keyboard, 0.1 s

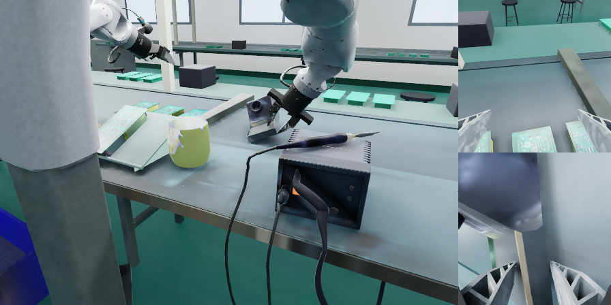R 130 285 832, -43 84 34, 80 52 -29, 30. L -227 136 1079, 48 56 68, 82 -1 -57, 83. Camera 318, 0 40 92, 100 0 0

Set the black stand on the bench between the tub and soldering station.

R> d4 r3 s2 z22
